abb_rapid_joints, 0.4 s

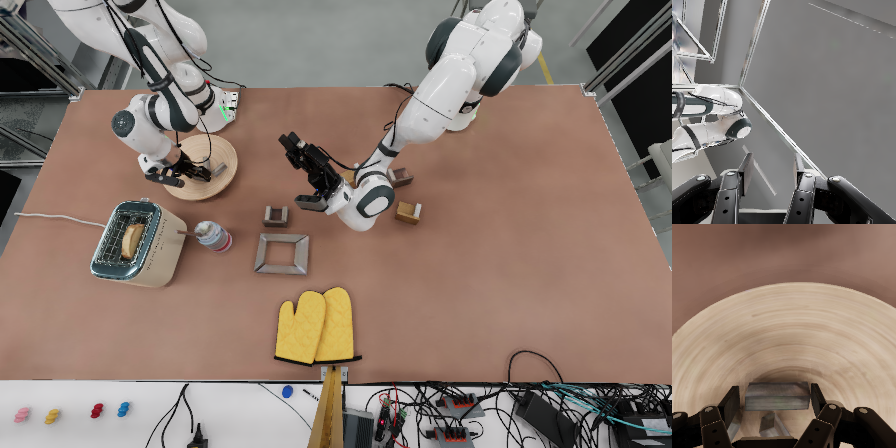R joints 19 -4 -20 -169 8 159 6, 297 -514 33, -11 6 -99, -23 -97 -3, 74. L joints -38 52 -3 -87 -126 62 43, 410 -94 406, -34 -58 74, 38 63 67, 44. Camera 828 28 931, -35 -1 -94, 0 100 -1
T_ROB_R: MoveAbsJ [19.3,-3.9,-19.8,-168.6,8.1,158.8,6.3], vmax, fine, tool0;
T_ROB_R: g_MoveTo 74.4;
T_ROB_L: MoveAbsJ [-37.7,52.1,-3.2,-86.8,-126.4,61.9,42.8], vmax, fine, tool0;
T_ROB_L: g_MoveTo 43.8;

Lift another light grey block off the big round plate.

T_ROB_R: MoveAbsJ [19.4,-3.4,-19.9,-168.6,8.1,159.2,6.2], vmax, fine, tool0;
T_ROB_R: g_MoveTo 74.2;
T_ROB_L: g_MoveTo 44.4;
